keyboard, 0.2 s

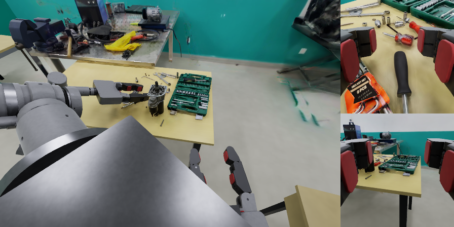R 138 469 234, -6 -3 100, 100 1 6, 106. L -174 622 741, 78 42 47, 50 4 -86, 86. Base. Head 46 48. Camera 675, 0 75 67, 100 0 0

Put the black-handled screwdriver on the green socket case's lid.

R> x1 L> a1 f4 x6
